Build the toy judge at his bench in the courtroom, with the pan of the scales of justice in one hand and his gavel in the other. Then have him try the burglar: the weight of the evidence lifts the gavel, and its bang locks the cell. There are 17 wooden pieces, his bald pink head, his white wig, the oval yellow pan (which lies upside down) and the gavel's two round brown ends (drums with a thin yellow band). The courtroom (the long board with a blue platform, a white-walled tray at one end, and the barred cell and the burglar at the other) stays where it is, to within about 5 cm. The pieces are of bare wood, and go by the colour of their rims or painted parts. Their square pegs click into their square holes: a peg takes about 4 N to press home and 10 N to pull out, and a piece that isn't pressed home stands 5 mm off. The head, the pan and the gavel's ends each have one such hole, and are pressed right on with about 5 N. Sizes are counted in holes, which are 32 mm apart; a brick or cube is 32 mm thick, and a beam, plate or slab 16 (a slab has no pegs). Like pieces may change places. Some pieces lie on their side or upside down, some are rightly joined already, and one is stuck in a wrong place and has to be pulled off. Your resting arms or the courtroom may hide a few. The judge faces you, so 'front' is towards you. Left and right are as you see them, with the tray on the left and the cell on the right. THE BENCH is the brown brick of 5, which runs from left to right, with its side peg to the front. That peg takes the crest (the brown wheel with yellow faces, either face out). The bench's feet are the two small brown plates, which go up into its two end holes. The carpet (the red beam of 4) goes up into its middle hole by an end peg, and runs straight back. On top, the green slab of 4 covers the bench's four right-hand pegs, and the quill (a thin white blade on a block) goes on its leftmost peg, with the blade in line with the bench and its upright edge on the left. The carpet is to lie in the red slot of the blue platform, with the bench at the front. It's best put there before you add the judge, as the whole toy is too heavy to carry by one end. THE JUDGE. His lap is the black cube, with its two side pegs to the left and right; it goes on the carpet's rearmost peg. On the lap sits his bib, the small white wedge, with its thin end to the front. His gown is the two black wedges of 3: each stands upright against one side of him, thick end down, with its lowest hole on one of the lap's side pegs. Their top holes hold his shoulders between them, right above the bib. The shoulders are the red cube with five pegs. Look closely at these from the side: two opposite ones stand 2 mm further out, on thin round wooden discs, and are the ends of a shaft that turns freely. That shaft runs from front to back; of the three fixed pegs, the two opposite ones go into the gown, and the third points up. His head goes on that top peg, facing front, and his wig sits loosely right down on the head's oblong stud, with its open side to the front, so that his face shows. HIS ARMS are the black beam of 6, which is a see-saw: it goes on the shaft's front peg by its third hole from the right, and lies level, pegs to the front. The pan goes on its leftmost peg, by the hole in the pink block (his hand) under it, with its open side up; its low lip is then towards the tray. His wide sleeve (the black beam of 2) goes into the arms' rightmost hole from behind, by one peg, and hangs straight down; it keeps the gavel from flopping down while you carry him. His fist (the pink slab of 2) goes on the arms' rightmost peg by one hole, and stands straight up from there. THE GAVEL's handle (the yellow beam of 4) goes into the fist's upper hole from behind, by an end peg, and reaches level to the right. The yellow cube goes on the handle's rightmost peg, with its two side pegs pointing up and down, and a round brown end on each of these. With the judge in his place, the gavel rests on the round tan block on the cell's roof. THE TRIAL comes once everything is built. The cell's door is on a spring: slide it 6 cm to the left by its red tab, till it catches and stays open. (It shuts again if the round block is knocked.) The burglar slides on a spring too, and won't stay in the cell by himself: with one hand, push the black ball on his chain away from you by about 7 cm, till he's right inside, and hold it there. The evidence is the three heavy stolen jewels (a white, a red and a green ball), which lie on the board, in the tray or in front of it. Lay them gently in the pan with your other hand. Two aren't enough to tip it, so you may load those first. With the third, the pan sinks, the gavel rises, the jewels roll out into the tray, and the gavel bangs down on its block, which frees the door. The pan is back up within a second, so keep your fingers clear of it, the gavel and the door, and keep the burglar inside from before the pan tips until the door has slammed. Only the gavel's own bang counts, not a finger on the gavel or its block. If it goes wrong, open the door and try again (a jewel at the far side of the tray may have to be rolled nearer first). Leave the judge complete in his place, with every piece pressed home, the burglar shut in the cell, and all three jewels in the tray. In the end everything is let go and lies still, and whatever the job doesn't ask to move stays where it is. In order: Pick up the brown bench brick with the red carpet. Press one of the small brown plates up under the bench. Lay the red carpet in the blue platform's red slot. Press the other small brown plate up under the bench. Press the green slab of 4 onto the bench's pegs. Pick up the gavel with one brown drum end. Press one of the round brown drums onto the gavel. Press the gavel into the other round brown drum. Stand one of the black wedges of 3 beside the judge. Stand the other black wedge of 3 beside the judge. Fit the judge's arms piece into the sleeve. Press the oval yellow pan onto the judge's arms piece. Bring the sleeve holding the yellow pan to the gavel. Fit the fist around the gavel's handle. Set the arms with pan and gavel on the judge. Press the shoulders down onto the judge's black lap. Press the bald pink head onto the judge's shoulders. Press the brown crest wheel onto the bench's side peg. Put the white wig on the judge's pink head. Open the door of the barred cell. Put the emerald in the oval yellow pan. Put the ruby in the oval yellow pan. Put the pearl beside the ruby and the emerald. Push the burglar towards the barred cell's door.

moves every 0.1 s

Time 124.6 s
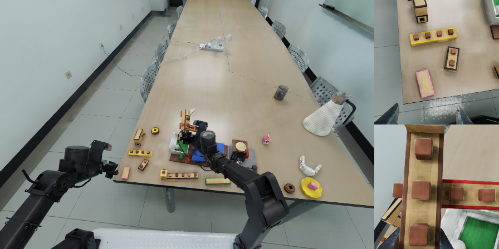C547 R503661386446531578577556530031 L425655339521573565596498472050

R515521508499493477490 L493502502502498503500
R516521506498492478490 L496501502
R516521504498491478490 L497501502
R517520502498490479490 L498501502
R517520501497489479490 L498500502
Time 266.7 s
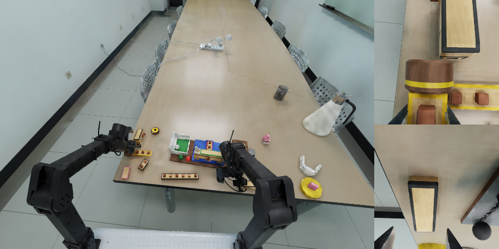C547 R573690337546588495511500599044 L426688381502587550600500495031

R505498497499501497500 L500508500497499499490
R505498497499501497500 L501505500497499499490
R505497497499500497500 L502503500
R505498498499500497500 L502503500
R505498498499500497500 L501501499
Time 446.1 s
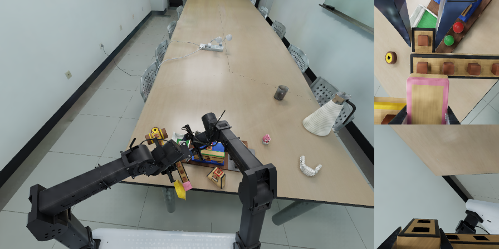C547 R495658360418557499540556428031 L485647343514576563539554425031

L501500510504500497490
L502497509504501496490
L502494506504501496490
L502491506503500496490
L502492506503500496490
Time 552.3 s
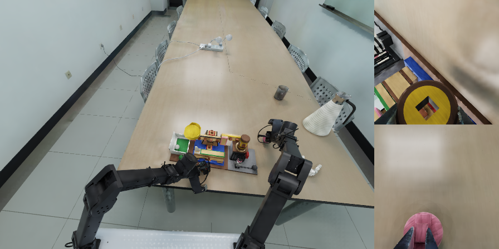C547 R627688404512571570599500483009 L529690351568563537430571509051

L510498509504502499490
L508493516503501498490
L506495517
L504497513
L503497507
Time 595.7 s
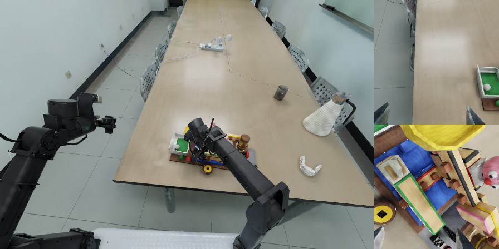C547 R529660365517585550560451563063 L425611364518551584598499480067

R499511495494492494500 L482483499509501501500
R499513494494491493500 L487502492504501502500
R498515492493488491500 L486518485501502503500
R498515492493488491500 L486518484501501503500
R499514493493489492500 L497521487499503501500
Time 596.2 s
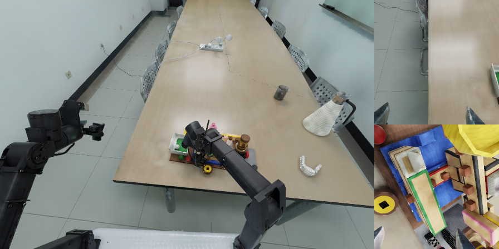C547 R528664363519587547544450575063 L417614358514548587598504482067

R500514493493489492500 L506529489495504500500
R500514492492488492500 L510535489493504500500
R500512493494491494500 L508525492495503500500
R500512493494491494500 L507524491495502500500
R499512493493490493500 L507529489494502500500
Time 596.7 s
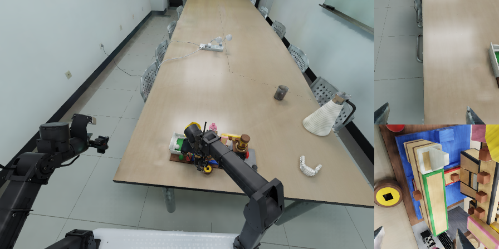C547 R527667361520588543528453583063 L419628353516556581598503479067

R499513492492489493500 L508535487493502500500
R500511493494492494500 L506524491495502499500
R500512493494491494500 L506523491495502499500
R500513492493489493500 L507529487494502500500
R500514491492488492500 L507533486493502500500
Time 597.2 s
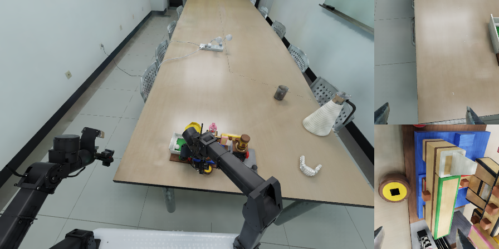C547 R527671358522589540512457590063 L422642346517565574597503475067

R500516489490485491500 L506532486493502500500
R501518487489483490500 L506532485493502500500
R501518487488481489500 L505526487494501500500
R501518486488481489500 L504521490495501500500
R501518486488482490500 L502511495
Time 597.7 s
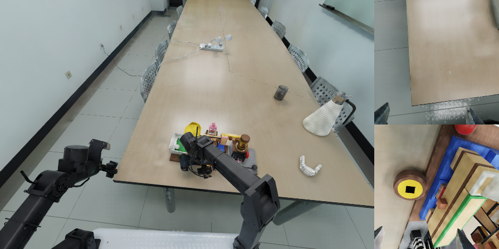C547 R527676354526591533483470594063 L423654340517572567596502473067

R502518487489483490500 L502505498
R503519492491487493500 L502502499
R505519496494492495500 L502502499
R504517499496495497500 L502502500
R503514499497496498500 L502502500
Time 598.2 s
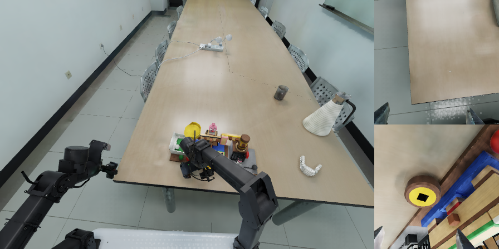C547 R528682352528591530468479592063 L423654340517572567596502473067

R503512500497498499500 L502502500
R504511500497499499500 L502502500
R504512500 L502502500
R503513499 L502502500
R503512499 L502502500
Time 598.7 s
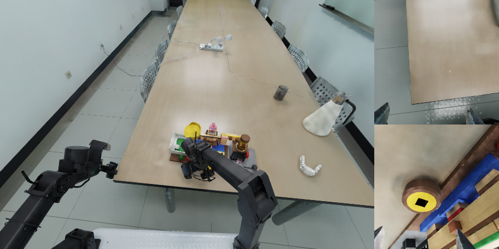C547 R529686353528591530467480592063 L423654340517572567596502474067

R502509498 L502502500
R501506498 L502501500
R501506497
R501506497
R501505497
R501505497
R501505497
R501505496
R501505496
R501505497
R501505497
R501505496
R501505496
R501505497
R501505497
R501505497
R501505497
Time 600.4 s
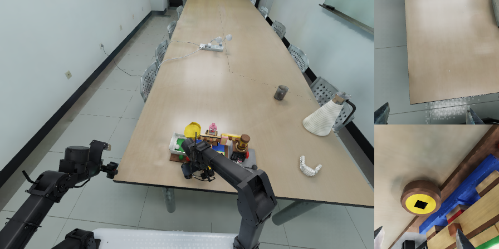C547 R529687353528591530467480592063 L423655340517572567596501473067

R501505496
R501504497
R501503497
R501502498
R501502498
R501502498
R501502497
R501502497
R503511500
R506519503499502500500
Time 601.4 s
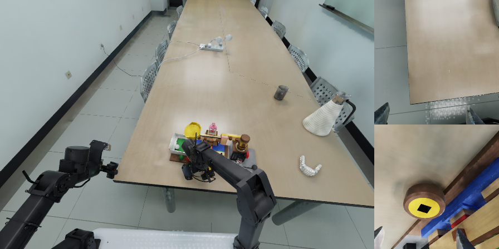C547 R530689353529592528467482593063 L423655340517572567596501473067

R504515503
R503513504
R502512504
R503513504
R503511504
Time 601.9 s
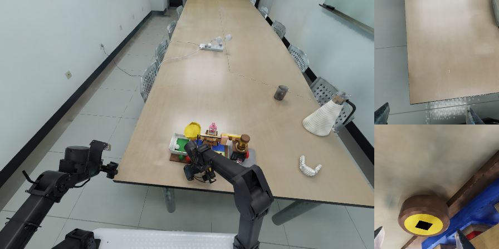C547 R532695355529592527468482593063 L423655340517572567596501473067

R502510503
R502509502
R501508502
R501507502
R502508502
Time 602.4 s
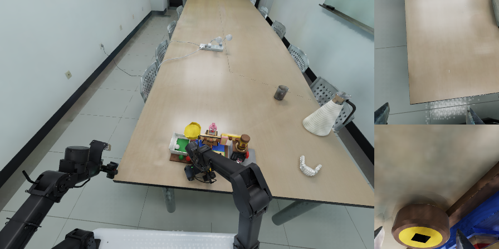C547 R533699356529592528468482593063 L423655340517572567596501473067

R501506501
R500504500
R500503500
R500503500
R500502499
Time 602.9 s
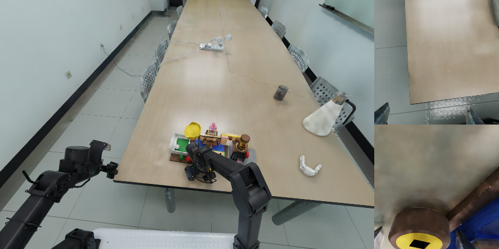C547 R533700356529592528468482593063 L423655340517572567596501473067

hold
hold
R500501499500500500460
R500501499500500500460
R499501500500500500460
R499501500500500500460
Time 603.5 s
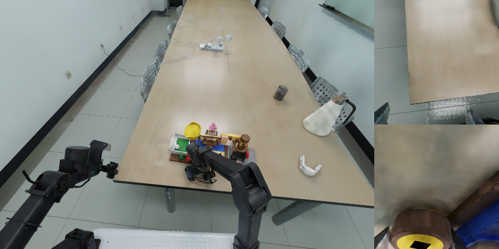C547 R533700356529592527468482593052 L423655340517572567596501473067

R500501500500499500460
hold
hold
hold
hold
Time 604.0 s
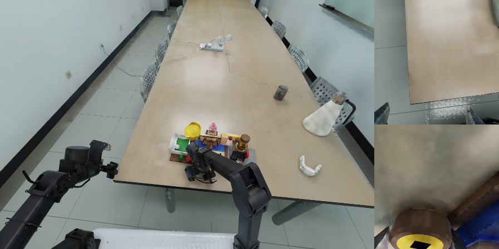C547 R533700356529592528468482593052 L423655340517572567596501473067

R499490500
R499480500
R500469499
R500464499501501500490
R500470497504503501490
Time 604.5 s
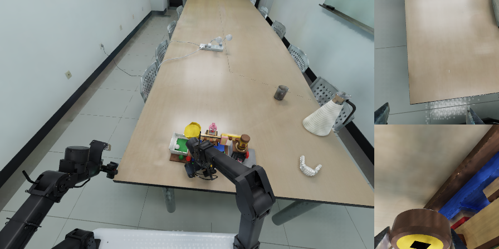C547 R533690357528592529468481593052 L423655340517572567596501473067

R500477496507506501490
R500484497510508501490
R500489498511509502490
R499490499513510503490
R498489501515511504490
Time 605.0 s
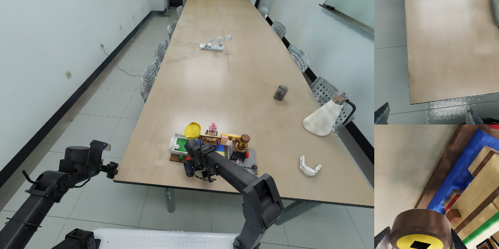C547 R532685355529587539478466592052 L423655340517572567596501473067

R497488500516512506490
R498488500517513507490
R498488499518513508490
R498489499519514509490
R497490500520514510490
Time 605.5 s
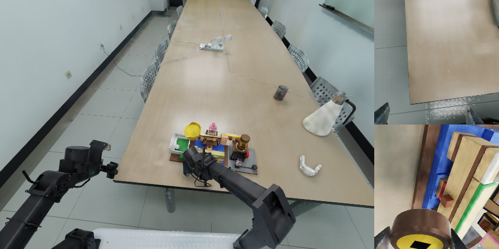C547 R531682353528579555499443582052 L423655340517572567596501473067

R497491502520514511490
R497493503519513512490
R496494504519513513490
R496495505519513514490
R496496506519513514490
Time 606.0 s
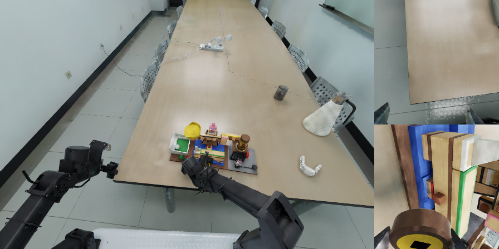C547 R529682353526567569523426563052 L423655340517572567596501473067

R496497506518513515490
R495498506518512516490
R496499506518512516490
R496499506519512517490
R497500506518512517490
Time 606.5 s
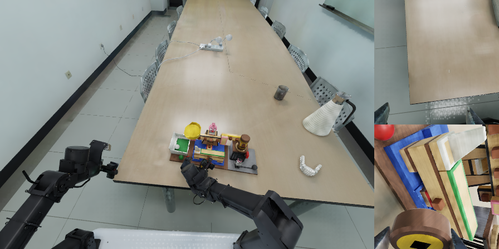C547 R527685354524555580548422539052 L423655340517572567596501473067

R497502505517511518490
R498502504517511518490
R499503503517511518490
R501502502517510518490
R502501502516510518490
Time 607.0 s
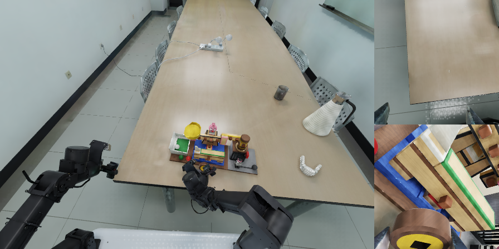C547 R527689354524543587570430515052 L423655340517572567596501473067

R503499501515509517490
R504498499514509517490
R506498498514508517490
R506497497514508517490
R507496498514508517490
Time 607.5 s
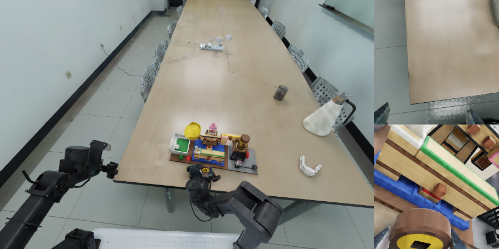C547 R530691352525532592584447496052 L423655340517572567596501473067

R508495498513508517490
R508495507510506513490
R506494514507504508490
R503495515505502505490
R500495513503501503490
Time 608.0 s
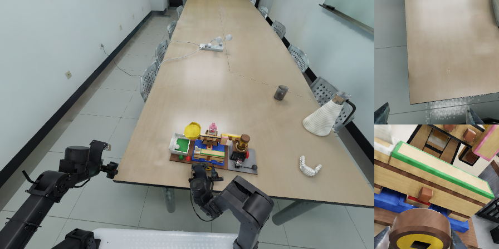C547 R533691355527526593590459485052 L423655340517572567596501473067

R501496511502501502490
R501497510
R500498509
R500497509
R500497509
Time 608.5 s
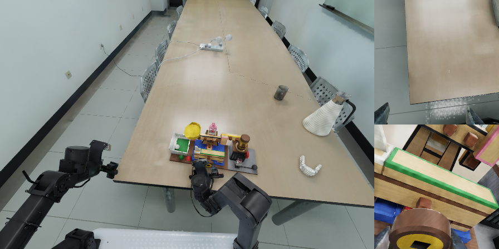C547 R534691359527526593590459485052 L423655340517572567596501473067

R500497507
R499497504
R499497502
R499497502
R499497502
R499497502
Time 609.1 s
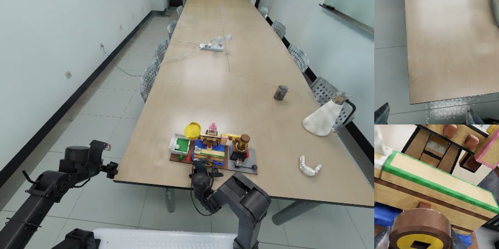C547 R534691360527525593590460485052 L423655340517572567596501473067

R499497501
hold
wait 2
R500500501501500502490
R500501502
R500501503
